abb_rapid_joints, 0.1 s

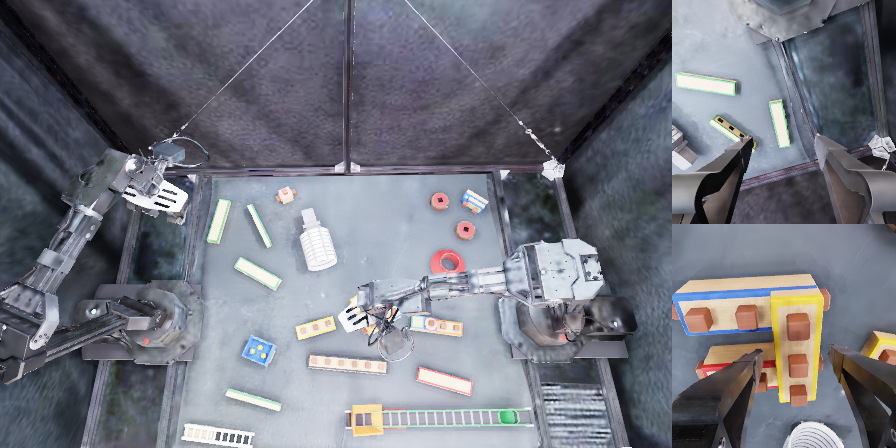R joints -1 19 10 -2 56 -120, 13 -36 44, 3 6 -100, -51 86 3, 50. L joints 69 -29 27 0 91 -2, 189 402 235, 0 0 -100, 34 94 0, 56. Camera -188 18 1056, 40 2 -92, 0 -100 -2
T_ROB_R: MoveAbsJ [-1.3,19.2,10.3,-2.1,56.3,-120.3], vmax, fine, tool0;
T_ROB_R: g_MoveTo 50.2;
T_ROB_L: MoveAbsJ [69.1,-28.7,27.1,0.3,91.2,-1.6], vmax, fine, tool0;
T_ROB_L: g_MoveTo 56.1;

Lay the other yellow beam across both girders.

T_ROB_R: MoveAbsJ [-1.5,19.0,9.6,-2.0,56.7,-120.4], vmax, fine, tool0;
T_ROB_R: g_MoveTo 55.9;
T_ROB_L: g_MoveTo 56.3;
